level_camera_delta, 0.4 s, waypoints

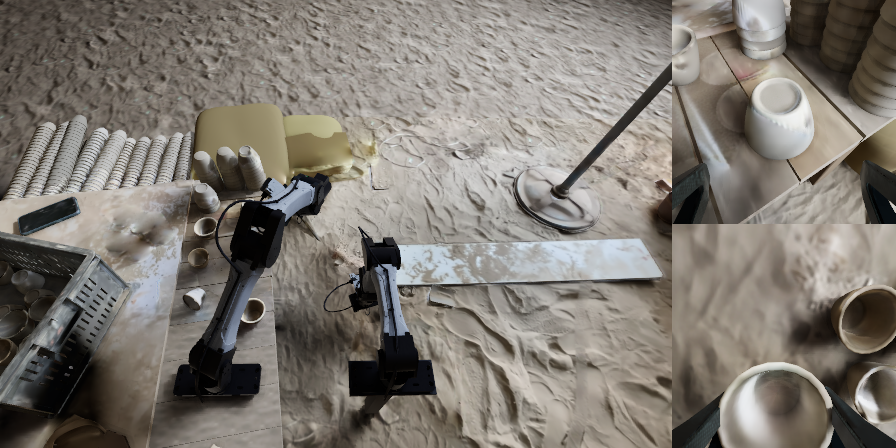R 131 1323 549, -6 96 26, 95 -2 32, 54. L -194 888 676, -80 52 32, 36 -1 93, 94. Camera 1427, 2 82 57, 100 -2 0

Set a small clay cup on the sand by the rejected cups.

R496561492498498503497 L498502497498500502499
